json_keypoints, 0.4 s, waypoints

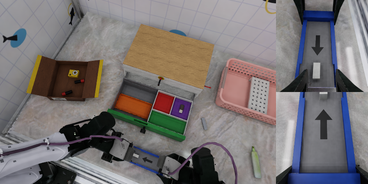R 172 -85 28, 0 71 -71, 100 0 0, 62. L 167 41 68, -3 -82 -58, -100 0 5, 31. Camera 144 0 753, 36 14 -92, 35 -94 0
{"right": {"points": [172.3, -170.3, 112.8, 130.9, -85.2, 28.4, 212.9, -85.2, 28.0]}, "left": {"points": [170.0, 139.1, 137.3, 141.5, 41.2, 69.1, 192.4, 41.3, 66.7]}}

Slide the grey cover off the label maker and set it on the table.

{"right": {"points": [172.2, -170.3, 112.9, 138.1, -85.3, 28.3, 205.7, -85.1, 28.2]}, "left": {"points": [172.7, 127.6, 108.3, 147.1, 27.8, 41.8, 197.4, 27.8, 41.6]}}
